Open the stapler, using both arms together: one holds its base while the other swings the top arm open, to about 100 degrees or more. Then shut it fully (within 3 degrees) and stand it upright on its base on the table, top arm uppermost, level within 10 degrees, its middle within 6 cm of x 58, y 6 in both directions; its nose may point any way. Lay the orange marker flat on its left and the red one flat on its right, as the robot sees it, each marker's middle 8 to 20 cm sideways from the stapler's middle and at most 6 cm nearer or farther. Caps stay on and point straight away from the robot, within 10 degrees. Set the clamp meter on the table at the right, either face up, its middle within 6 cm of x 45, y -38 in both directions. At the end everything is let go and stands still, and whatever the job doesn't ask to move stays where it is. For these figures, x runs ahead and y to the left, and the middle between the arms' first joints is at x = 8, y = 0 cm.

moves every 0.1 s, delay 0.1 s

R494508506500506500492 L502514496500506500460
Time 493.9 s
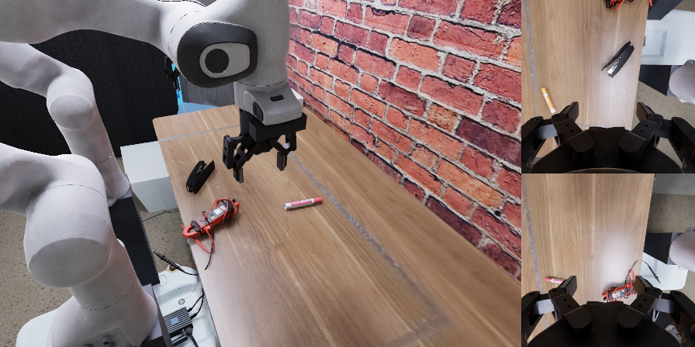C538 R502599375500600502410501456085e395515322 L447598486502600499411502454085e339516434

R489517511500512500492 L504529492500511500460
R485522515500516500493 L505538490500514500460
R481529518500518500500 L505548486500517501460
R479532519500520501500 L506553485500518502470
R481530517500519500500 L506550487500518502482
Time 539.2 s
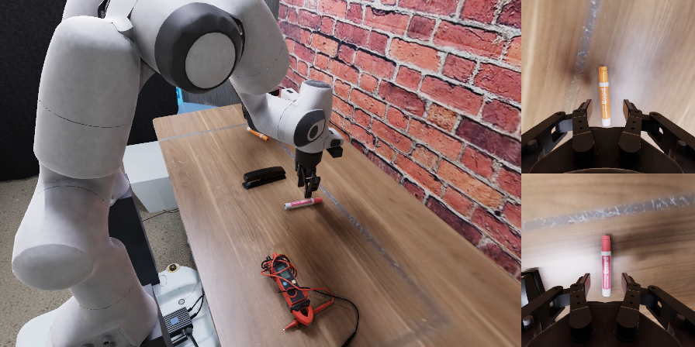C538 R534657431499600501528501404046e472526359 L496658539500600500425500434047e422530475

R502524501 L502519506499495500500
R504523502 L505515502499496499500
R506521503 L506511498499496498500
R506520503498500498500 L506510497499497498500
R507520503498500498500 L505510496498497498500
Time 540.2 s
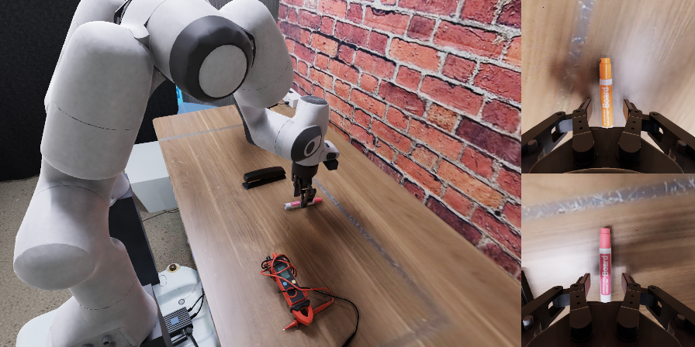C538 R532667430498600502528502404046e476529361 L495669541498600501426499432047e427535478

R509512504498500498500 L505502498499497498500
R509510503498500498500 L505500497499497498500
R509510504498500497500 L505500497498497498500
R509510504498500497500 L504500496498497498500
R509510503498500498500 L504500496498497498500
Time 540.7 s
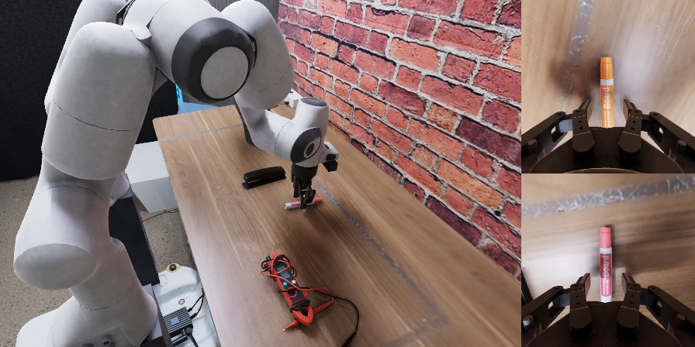C538 R532667431498600502528503404046e476529361 L495670542498600501426500432047e427536478

R508510503497500498500 L504500496498498499500
R508510503497500498500 L504500496498498499500
R508510503497500498500 L504500497498498499500
R508510503497500498500 L503500497498498499500
R508510503497500498500 L503501497498497499500
R508509504 L503501496498497499500
R506507504 L503501496498497499500
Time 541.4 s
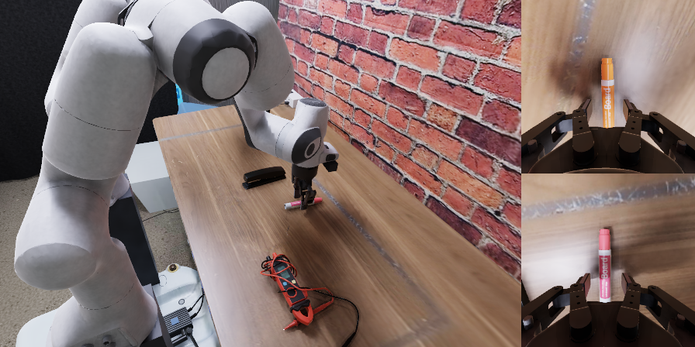C538 R533669431499600500528501404046e477530362 L496670542499600501426500432047e427536478

R505504503 L503500496498497499500
R503502501 L503500496498497499500
R503500500 L503500496498497499500
R502499499 L503500496498497499500
R502499500 L503500496498497499500
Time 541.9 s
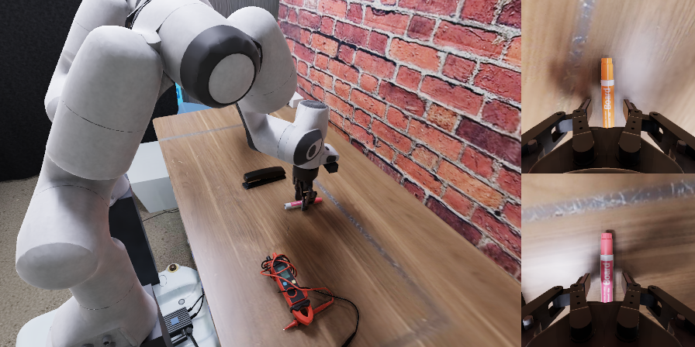C538 R534670431499600500528501404046e478532363 L496670542499600501427500432047e427536478

R502499500 L502500497
R502499500 L501500498
R502499500
R502499499
hold
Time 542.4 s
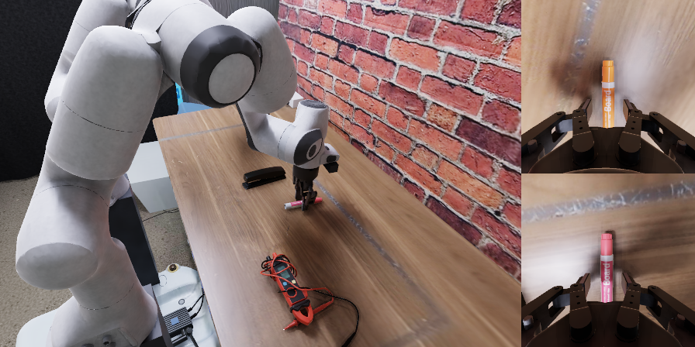C538 R534670432500600500528500404046e478532363 L496670541500600500428500431047e427536478

hold
hold
hold
hold
hold
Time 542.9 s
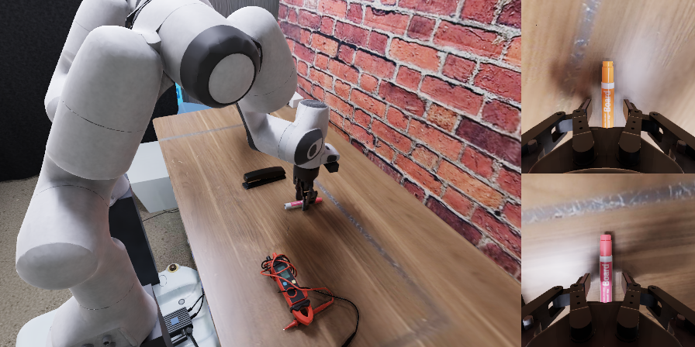C538 R534670431500600500528500404046e478532363 L496670541500600500428499430047e427536478

hold
R500500500500500500460 L500500500500500500460
R500500500500500500460 L500500500500500500460
R500500500500500500460 L500500500500500500460
R500500500500500500471 L500500500500501500472
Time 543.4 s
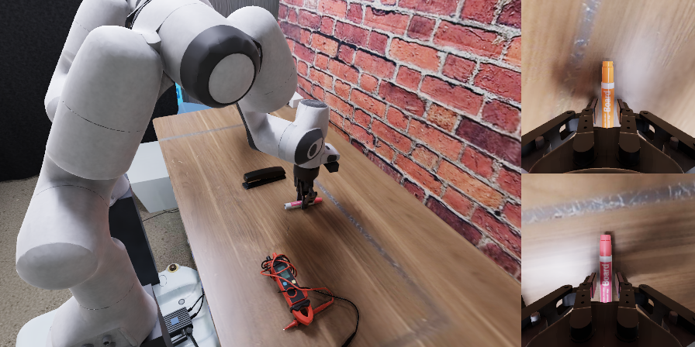C538 R534670431500600500528500404023e478532363 L496670541499600500428499430023e427536478

R499500500500500500483 L500500500500501500483
R499500500500500500482 L500500500500501500483
R500500500500500500482 L500500500500500500483
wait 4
R499493500 L500492500
R499487500 L500483499500498500490
R490482499500497500490 L499473495500494500490
R481477498501494500490 L497464490501490500490
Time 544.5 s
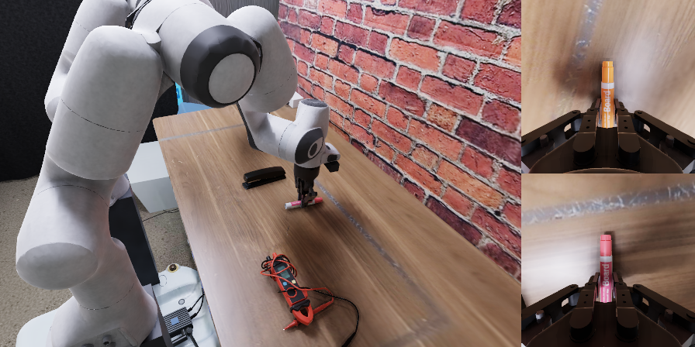C538 R535669432500600499528499404017e477531363 L497669541500600499430499429017e427535477

R468479495501491500490 L493463480501485500490
R458482490501489500490 L490465471501481500490
R456489485500489500490 L486475461501478500490
R459494484501489500490 L482483455501476501490
R470499485501491500490 L480489453501475501490
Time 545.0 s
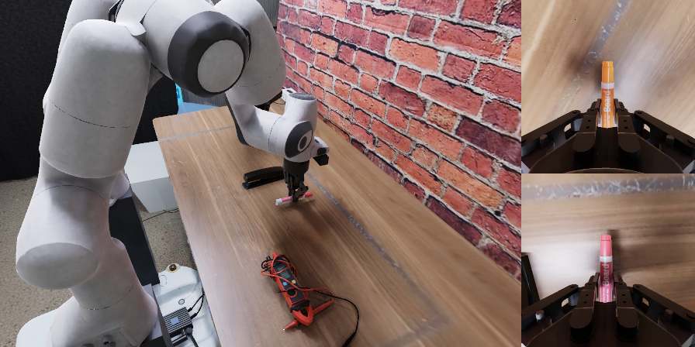C538 R524666432499600498537499407017e474528362 L498660534500600499450499414017e424531473

R480503487502493499490 L480492454501475500490
R488505490502495499490 L481492455502475499490
R493505492502496499490 L481492455501474499490
R496504493502497499490 L481491455501474498490
R497504494502498499490 L481490455501474498490
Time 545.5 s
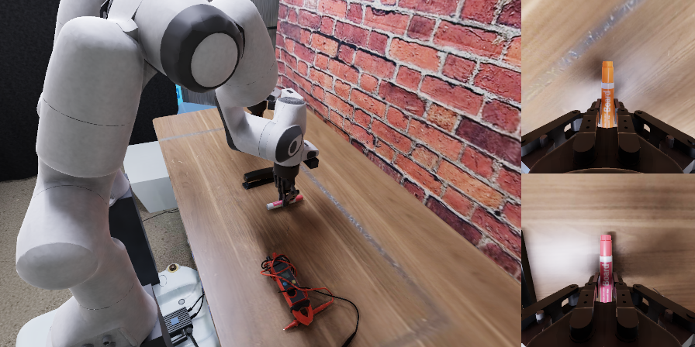C538 R520669430499600498542498409017e472526362 L496661518498600499481499402017e421526465

R497504495 L481490455501474498490
R497503496 L481490455501473498490
R496502497502498500525 L482491455501474498490
R496501497502498500525 L482492456501474498490
R496501497502498500525 L483496460500476498490
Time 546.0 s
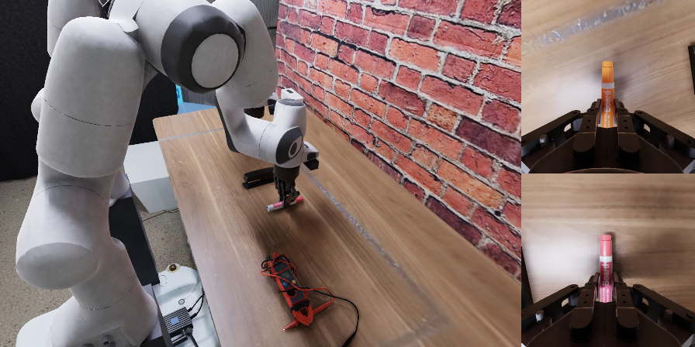C538 R520669430499600498542498409027e472526362 L493660504498600500516500401017e418522458

R496501497502498500516 L483500464500478498490
R496501497 L484507472500482497490
R496501497 L485513477501484498490
R497489497 L486516484501488498490
R498477497 L489518489501491498490
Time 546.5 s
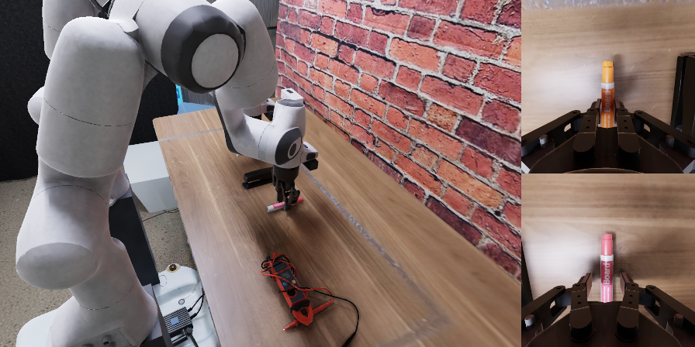C538 R519670430500600499543499410043e471526361 L491663494498600499539500408017e418522455

R499461497 L492516494501495498490
R498448497 L493515497
R495448495 L494512498
R493445493 L495509498
R491446493 L496508498
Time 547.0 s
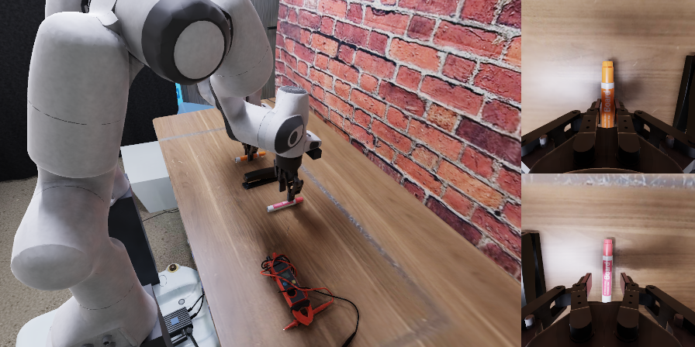C538 R522657431501600500544500410043e466521358 L490668493499600499544500410017e419523454

R490460493 L496505498
R491474493 L496504499
R490487494 L496503499501501499525
R490495495500502503500 L496502499501501499525
R490497496500502503500 L496502499501501499525
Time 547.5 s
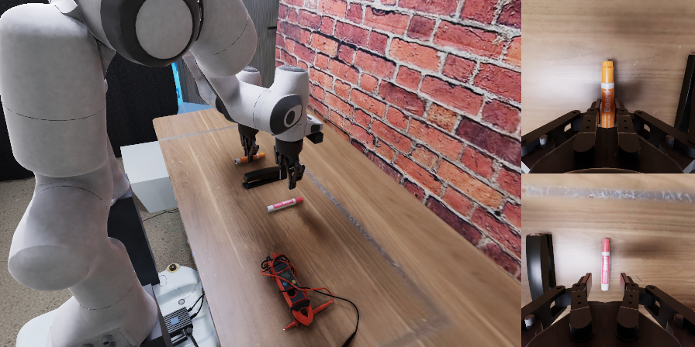C538 R521648430502600499544499410043e459517356 L490669492499600499544500410027e420523454

R491496497501502503500 L496502499501501499515
R492495498 L496502499
R493494499 L496502499
R493494499 L495503499
R493494499 L495502499
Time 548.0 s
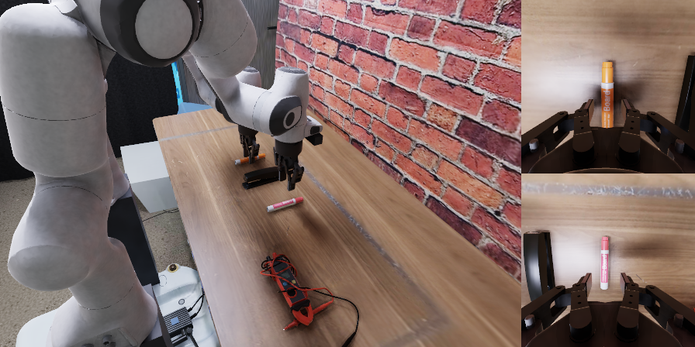C538 R521648429501600499544499410043e459517356 L490669492500600500544500410042e420523454

R493494499 L496501499
R493494499 L498500500
R493494499
R494494499
R495495498 L499488500
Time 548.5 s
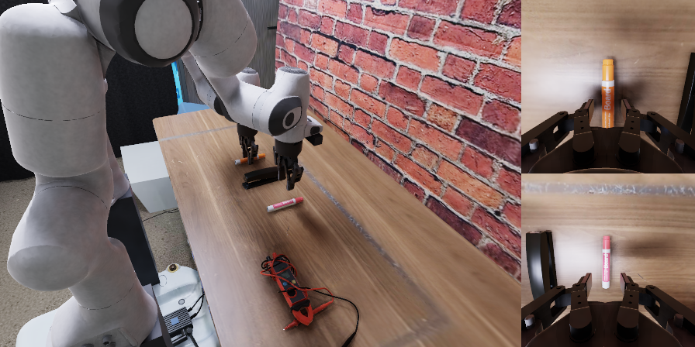C538 R520648430500600501543501410043e459517356 L489669492500600500544500410042e420523454

R496496497 L499476500
R497497498 L499463500
R498498498 L498453499
R498498498 L497450496
R498498499 L495456494
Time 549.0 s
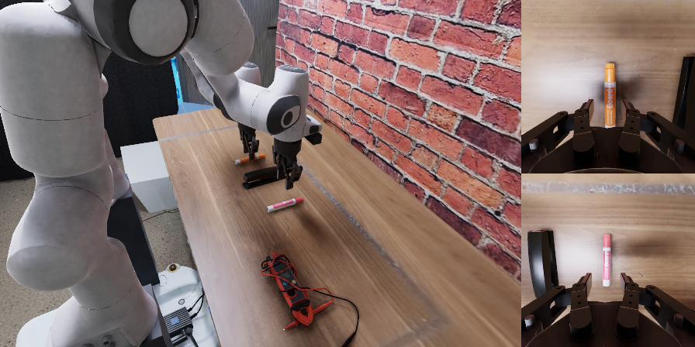C538 R520647429500600501543501410043e458516355 L491662494501600501543501410042e416520454

R498498499 L493463494
R498498499 L491471494
R498498499 L490477495
R499498498 L490480495
R499498499 L490481495
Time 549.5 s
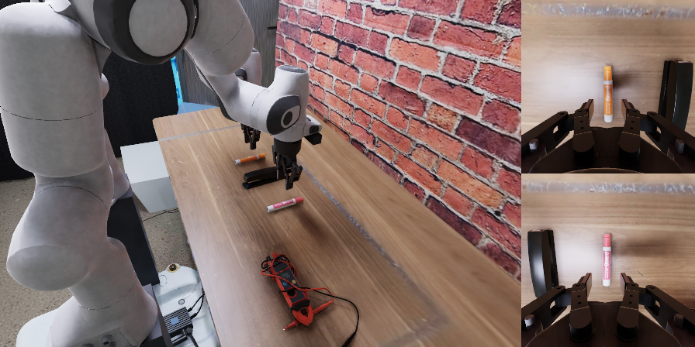C538 R519647429500600501543501410043e458516355 L491653493501600500543500410042e409516454

L490482495
L490481495
L490481496
L490483496
L490486496
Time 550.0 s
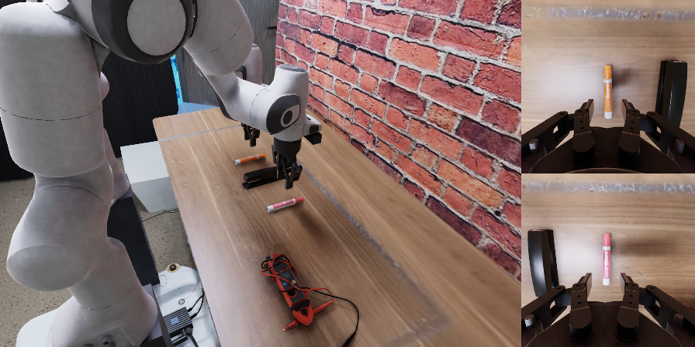C538 R519647429500600500543501410043e458516355 L491650493501600500543500410042e407515455

L490489496
L490491496
L490491496
L492491496
L495493496
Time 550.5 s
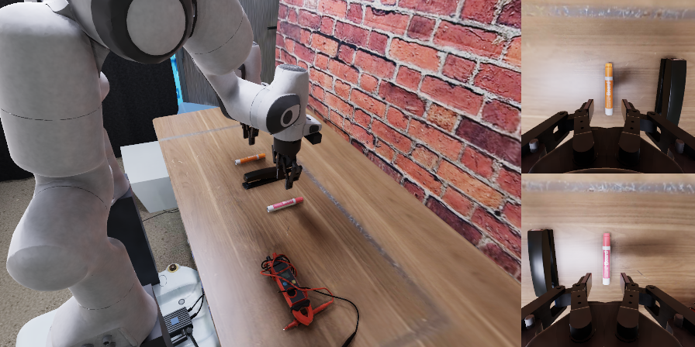C538 R519647429499600500543501410043e458516355 L490648493500600500543500410042e405514455

L496495498
L497497499
L497498499
L498498499
L498497499
L498497499
L498497499
L498497499
L498497499
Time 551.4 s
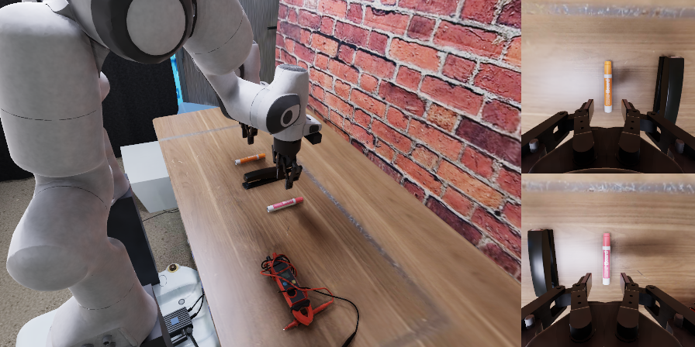C538 R519647429499600500543501410043e458516355 L489647492500600500543500410042e403514455

L498497499
L499498500
hold
hold
hold
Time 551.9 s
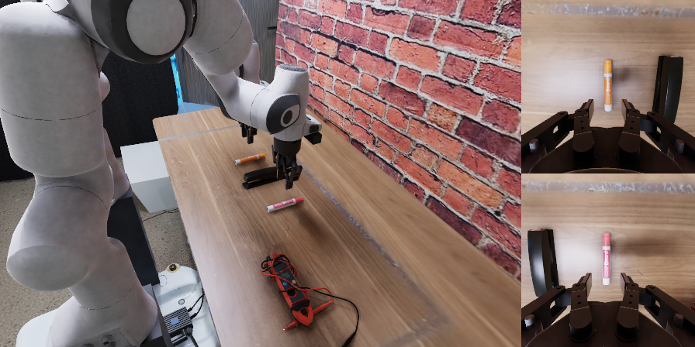C538 R519647429499600500543501410043e458516355 L489647492500600500543500410042e403514455

hold
hold
hold
hold
hold
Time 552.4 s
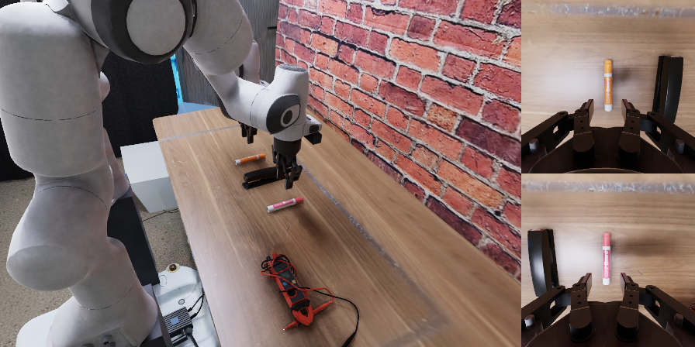C538 R519647429499600500543501410043e458516355 L489647492500600500543500410042e402514455

done
